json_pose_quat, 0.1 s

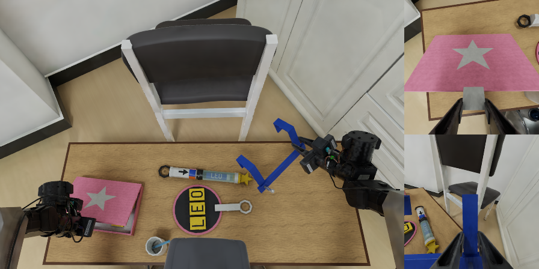R 461 -251 549, 67 50 -54, 68 -71 17, 22. L 240 364 430, 8 -1 -100, -10 -99 0, 32. Camera 160 -1 1276, 41 3 -91, 2 -100 -2
{"right": {"position": [0.461, -0.251, 0.549], "rotation": [0.103, -0.800, -0.364, -0.466], "gripper": 0.022}, "left": {"position": [0.240, 0.364, 0.430], "rotation": [0.004, 0.998, -0.052, 0.039], "gripper": 0.032}}

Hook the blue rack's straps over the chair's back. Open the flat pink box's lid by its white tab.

{"right": {"position": [0.465, -0.228, 0.571], "rotation": [0.105, -0.790, -0.347, -0.494], "gripper": 0.006}, "left": {"position": [0.253, 0.365, 0.442], "rotation": [-0.001, 0.998, -0.052, 0.048], "gripper": 0.028}}
